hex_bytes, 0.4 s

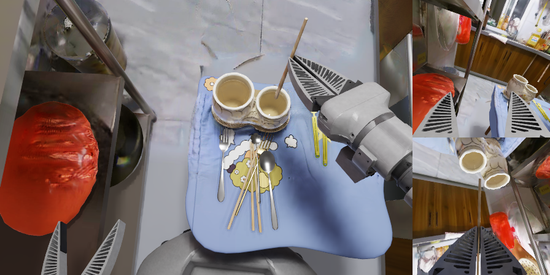R 113 550 251, -48 40 78, -88 -20 -44, 4. L -257 627 -18, 9 38 92, 95 -30 3, 119. Camera 857, -7 97 22, 100 7 0

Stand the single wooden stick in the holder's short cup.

A0478F8F77847C57EDFFF80080080080080080001F
